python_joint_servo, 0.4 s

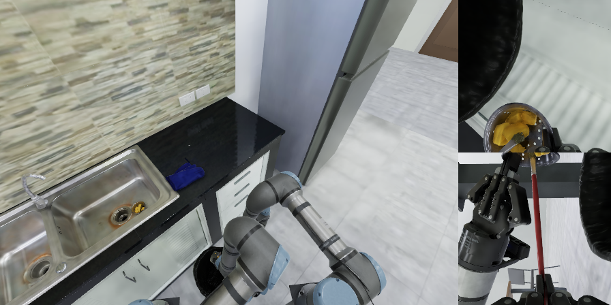R joints -66 -178 -81 -100 146 -90, 279 -84 -413, -85 53 0, -1 -1 -100, 5. L joints -144 -164 -117 -30 150 102, 270 97 -373, 52 77 -37, -27 56 78, 6. Camera -53 5 872, 68 -3 -73, -8 -100 -3
right.servo_j([-1.160, -3.113, -1.418, -1.753, 2.542, -1.568])
right.gripper.move(0.005)
left.servo_j([-2.520, -2.856, -2.037, -0.530, 2.626, 1.782])
left.gripper.move(0.006)

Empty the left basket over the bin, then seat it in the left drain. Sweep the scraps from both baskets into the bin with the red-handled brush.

right.servo_j([-1.175, -3.114, -1.428, -1.744, 2.528, -1.567])
right.gripper.move(0.000)
left.servo_j([-2.562, -2.896, -1.912, -0.956, 2.698, 1.468])
left.gripper.move(0.000)
